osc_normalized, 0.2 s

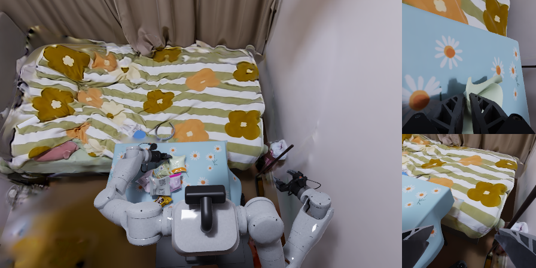R 250 -413 241, 75 31 -58, 37 -93 -2, 79. L 442 181 38, 23 -71 -67, -14 -70 70, 4. Camera -113 29 1383, 47 -3 -88, -3 -100 2

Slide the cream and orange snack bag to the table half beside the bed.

[0.000, 0.000, 0.000, 0.000, 0.000, 0.000, -1.00, 0.026, -0.075, 0.003, -0.007, -0.001, 0.002, 1.00]
